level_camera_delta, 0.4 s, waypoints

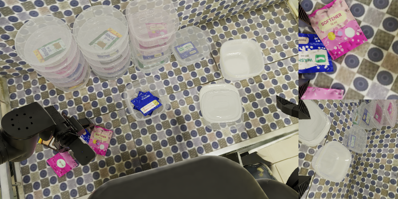R 393 641 247, -50 61 62, 78 -1 63, 94. L -248 842 127, 0 100 0, -73 0 -68, 89. Camera 847, 0 95 31, 100 0 0

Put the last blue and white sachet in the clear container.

L500501501500500500488
